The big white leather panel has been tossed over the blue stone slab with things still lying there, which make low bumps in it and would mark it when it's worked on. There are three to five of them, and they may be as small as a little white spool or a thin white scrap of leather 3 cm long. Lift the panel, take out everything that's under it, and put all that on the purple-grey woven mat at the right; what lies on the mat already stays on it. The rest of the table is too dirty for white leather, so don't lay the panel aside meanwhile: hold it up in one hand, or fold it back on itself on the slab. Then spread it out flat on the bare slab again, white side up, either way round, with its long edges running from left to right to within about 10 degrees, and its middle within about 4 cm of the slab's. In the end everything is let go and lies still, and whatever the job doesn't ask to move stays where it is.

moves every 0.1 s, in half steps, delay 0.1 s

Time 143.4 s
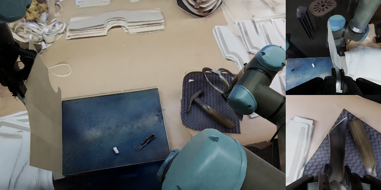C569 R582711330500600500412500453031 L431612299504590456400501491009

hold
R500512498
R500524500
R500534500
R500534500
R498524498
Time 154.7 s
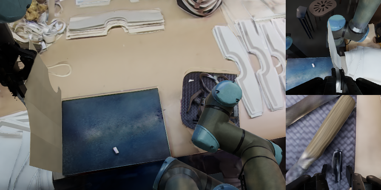C569 R554723310500600500491500400039 L431612299504590456400501491009

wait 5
R500478500
R500454500
R501436504
R500436502
R500460502
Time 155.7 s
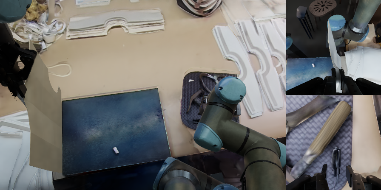C569 R554716310500600500491500400039 L431612299504590456400501491009

R500482502
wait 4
R498500502
R493500503500502500500
R485498503500506500500
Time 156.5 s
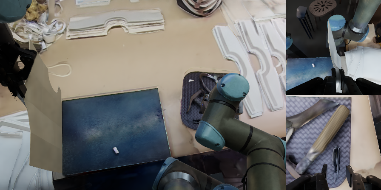C569 R553712310500600500491500400039 L431612299504590456400501491009

R475498506500508500500
R466498506500512500500
R458500509500512500500
R450498509500516500500
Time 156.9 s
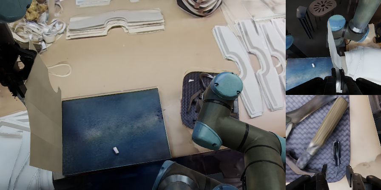C569 R549712311500600500486500401039 L431612299504590456400501491009

R442498508500516500500
R436498505500520500500
R431498501500520500500
R425498500500522500500
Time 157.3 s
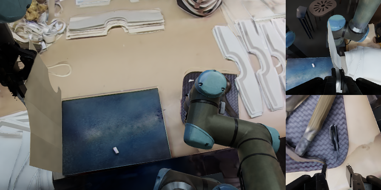C569 R538711312500600500475500403039 L431612299504590456400501491009

R420498495500522500500
R414498492500524500500
R411498486500524500500
R410500483500526500500
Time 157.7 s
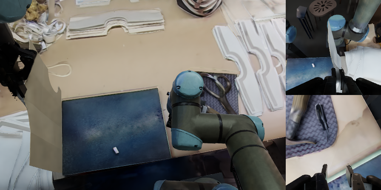C569 R523711311500600500461500408039 L431612299504590456400501491009

R409500475500526500500
R408500471500526500500
R409500465500524500500
R412502461500524500500
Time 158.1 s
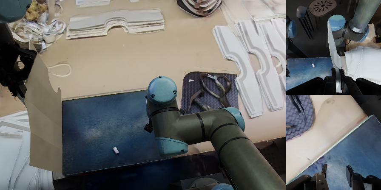C569 R506711307500600500446500416039 L431612299504590456400501491009

R414502458500524500500
R417502454500524500500
R422500451500522500500
R428502448500522500500
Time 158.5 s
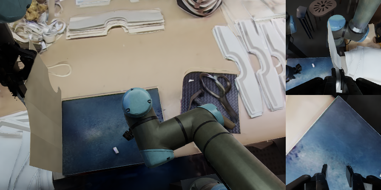C569 R490711299500600500434500425039 L431612299504590456400501491009

R434502449500520500500
R440502450500520500500
R447502454500516500500
R455502457500514498500
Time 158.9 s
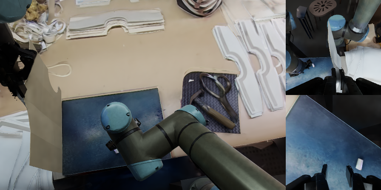C569 R478712290500600500425500434039 L431612299504590456400501491009

R464502463500512498500
R471502468500510500500
R480502476500508500500
R486500485
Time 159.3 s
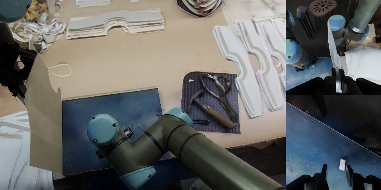C569 R472712283500600500420500439039 L431612299504590456400501491009

R495500493
hold
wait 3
R500512498
R498524498
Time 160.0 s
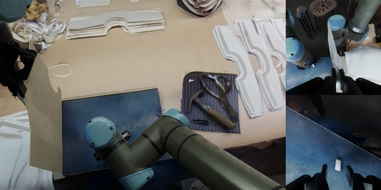C569 R471712282500600500420500440039 L431612299504590456400501491009

R496532499
R494532499500498500500
R496528499
R496520497
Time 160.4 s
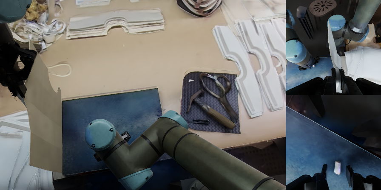C569 R470717282500600500420500440039 L431612299504590456400501491009

R500510498
hold
R500500500500500500462
R500500502500500500462
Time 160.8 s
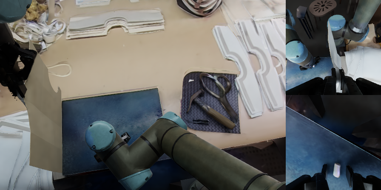C569 R470719281500600500420500440038 L431612299504590456400501491009

R500500502500500500463
R500500500500500500481
R500500500500500500488
R500500500500500500488
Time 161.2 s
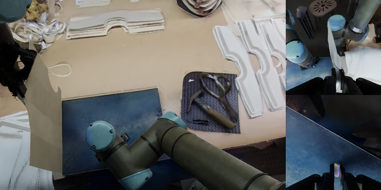C569 R470719281500600500420500440012 L431612299504590456400501491009

R500500500500500500488
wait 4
R500460500
R500420500
R500428502
R500468502
hold
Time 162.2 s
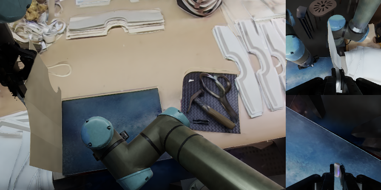C569 R470709281500600500420500440012 L431612299504590456400501491009

hold
R502502509
R514504537
R531506577500504500490
R554508616500508500490
R578512642500512500490
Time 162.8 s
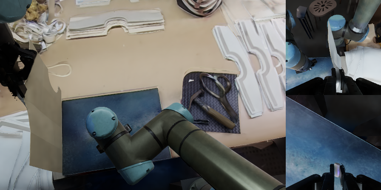C569 R473710290500600500420500441012 L431612299504590456400501491009

R605514660500512500490
R632516667500512500490
R659518663500512502490
R680520649500514502490
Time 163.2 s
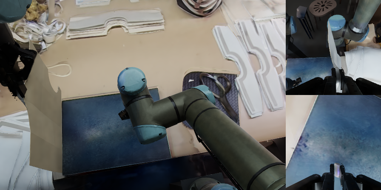C569 R493712319500600500415500447012 L431612299504590456400501491009

R690520628500514500490
R692520604500512500490
R683520578500510500490
R663516554500510500490
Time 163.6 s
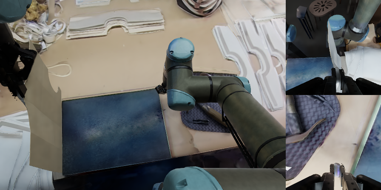C569 R523716339500600500412500453012 L431612299504590456400501491009

R624512535500508500490
R580508519
R535504508
R508500501
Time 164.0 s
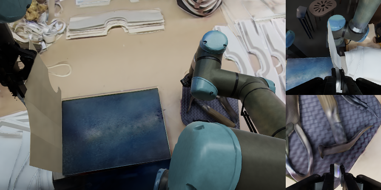C569 R549718347500600500409500458012 L431612299504590456400501491009

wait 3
R498512500
R498524500
R500534500
R500526500
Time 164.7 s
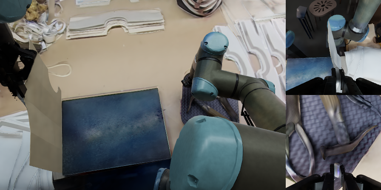C569 R549721347500600500409500458012 L431612299504590456400501491009

R500514500
R498504500
R498502500500500500518
R498502500500500500518
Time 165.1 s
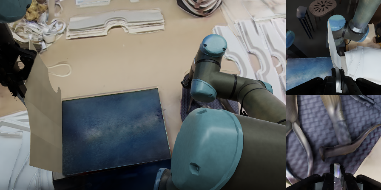C569 R549723347500600500409500458012 L431612299504590456400501491009

R500502500500500500518
R500502498500500500508
hold
hold
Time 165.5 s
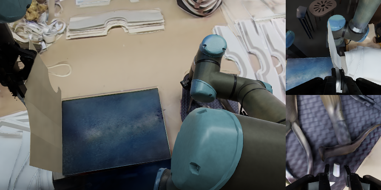C569 R549723347500600500409500458030 L431612299504590456400501491009

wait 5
R500476500
R500452500
R500414500
R500394498
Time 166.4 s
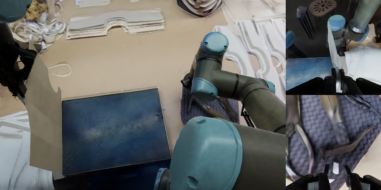C569 R549718347500600500409500458031 L431612299504590456400501491009

R501380494508504501540
R500380488514506503540
R501382482519510506540
R500382480519510506540
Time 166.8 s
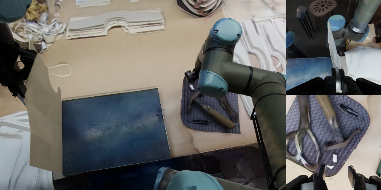C569 R549697346499600505408501460053 L431612299504590456400501491009

R502382480521510506529
R502382480519508506515
R502384478519508506500
R502382478519510506500
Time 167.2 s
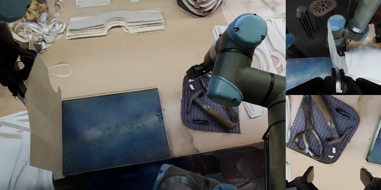C569 R549679342496599516406502465088 L431612299504590456400501491009

R502382478521510506500
R502382478521510506500
R502382478519508506500
R502382478519510506500
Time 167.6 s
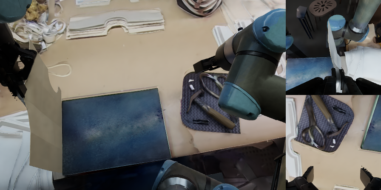C569 R550655338494595531404503472088 L431612299504590456400501491009

R502382478519510506500
R500382478519510506500
R500382478519508506500
R502382478519508506500
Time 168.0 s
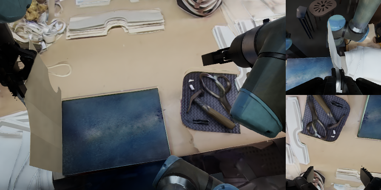C569 R550633334492590542403502478088 L431612299504590456400501491009

R501426486513506504500
R501466494506502501500
hold
hold
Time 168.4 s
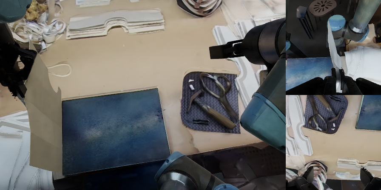C569 R550621332492587549402502481088 L431612299504590456400501491009

hold
hold
L511510508
L540540526
L585584546502498500491
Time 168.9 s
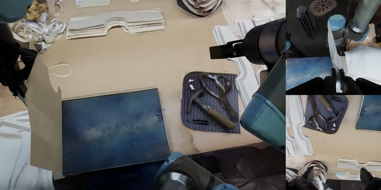C569 R550621332492587549402502481088 L432613300504590456400501491009

L626624556
L654650549502496500491
L667664531500496500491
L664664506498496502491
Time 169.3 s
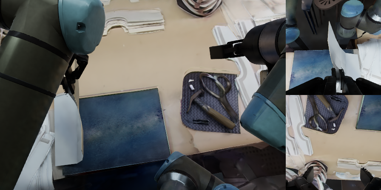C569 R550621332492587549402502481088 L450632308505590458401501490009

L645648486498496502491
L612618476
L571576478
L530534489
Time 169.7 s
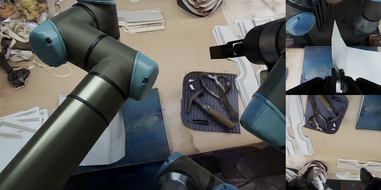C569 R550621332492587549402502481088 L478661307505590457401500487009

L509510498
hold
hold
hold
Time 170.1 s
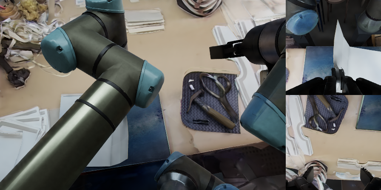C569 R550621332492587549402502481088 L481663306505590457401500487009

hold
L513512504
L545544519
L592590533
L629632538
L649660529
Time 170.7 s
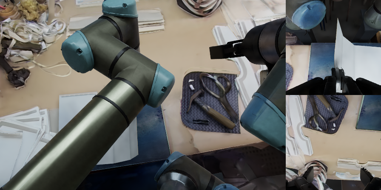C569 R550621332492587549402502481088 L491673310506590457401500487009

L650670513
L636662499
L608636489
L567590488
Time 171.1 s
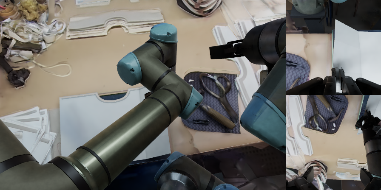C569 R550621332492587549402502481088 L515700313506590457401500487009

L530542491
L507510495
hold
hold
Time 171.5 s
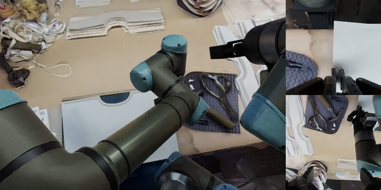C569 R550621332492587549402502481088 L524711312505590457401500487009

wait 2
L492510499
L484518497
L478526496
L476526498
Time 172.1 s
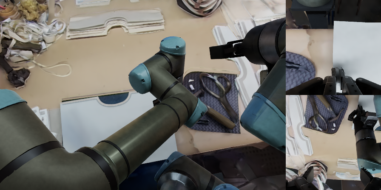C569 R550621332492587549402502481088 L522713311505590457401500487009

L476526498
L478524500
L486516499
L494508501
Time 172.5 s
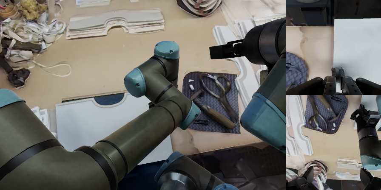C569 R550621332492587549402502481088 L519717310506590457401500487009

L498502502498500500517
L498502502498500500517
L498500502498500500517
L500500502500500500509
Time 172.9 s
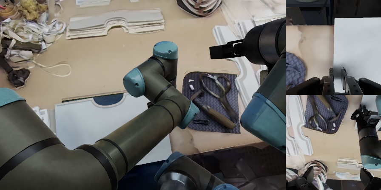C569 R550621332492587549402502481088 L518717310506590456401500487017

hold
hold
hold
hold
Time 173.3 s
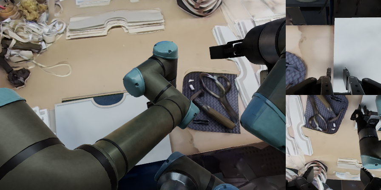C569 R550621332492587549402502481088 L518717311506590456401500487026

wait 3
L500474500
L500450500
L492410501502500500540
L482390499502500498540
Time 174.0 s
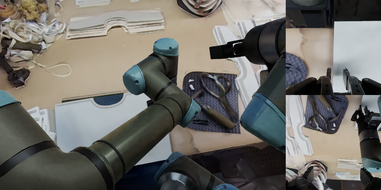C569 R550621332492587549402502481088 L518712311505590456401500487026

L449388499512500500540
L427404499520500502540
L403420496528498505536
L399426496526498505523
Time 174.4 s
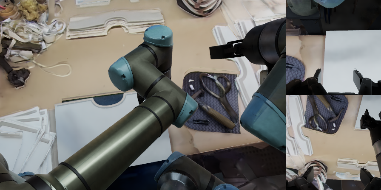C569 R550621332492587549402502481088 L508694310505593464401500487071

L395428495526498505510
L397428495524500504500
L397428495526500505500
L397430495526500503500
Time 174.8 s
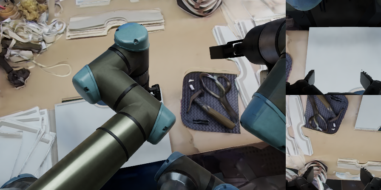C569 R550621332492587549402502481088 L490680310502598479401499486087

L395430495526500503500
L395430495524500504500
L395430497524500504500
L395430497524500504500
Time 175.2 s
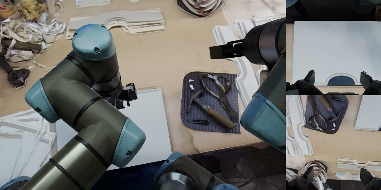C569 R550621332492587549402502481088 L471667309500600495401499486087

L395430495526500503500
L397430495526500505500
L397430495526500505500
L395430495524498504500
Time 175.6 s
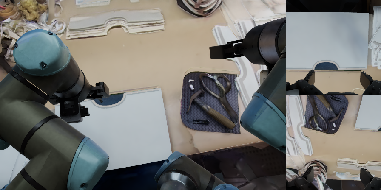C569 R550621332492587549402502481088 L452654309497599511401499486087

L395428495524498502500
L397428495526500503500
L397426497526500505500
L399426498526500505500
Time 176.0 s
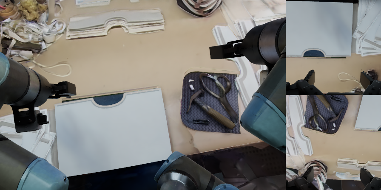C569 R550621332492587549402502481088 L433642308495597526401499485087

L397426497526498505500
L397428495526500503500
L397426495526500505500
L397426495526500505500
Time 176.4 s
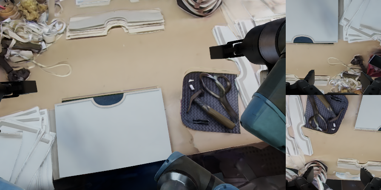C569 R550621332492587549402502481088 L414629307492591541401498485087

L435452498516500503500
L472480499506500499500
hold
hold
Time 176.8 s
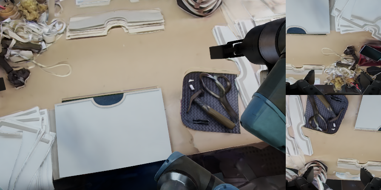C569 R550621332492587549402502481088 L404621307491587548401498485087

hold
hold
hold
hold
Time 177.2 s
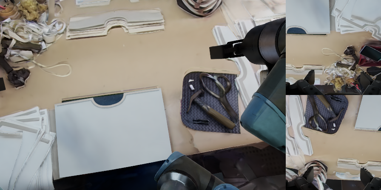C569 R550621332492587549402502481088 L404621307491587548401498484087

hold
hold
hold
hold
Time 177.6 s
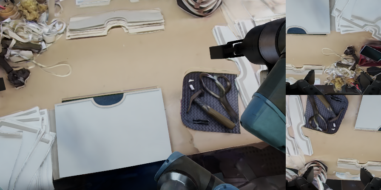C569 R550621332492587549402502481088 L404621307491587548401498485087

hold
hold
hold
hold
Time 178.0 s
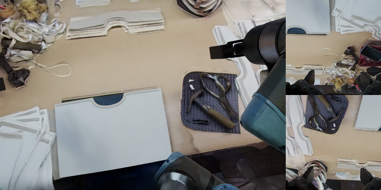C569 R550621332492587549402502481088 L404621307491587548401498485087

done
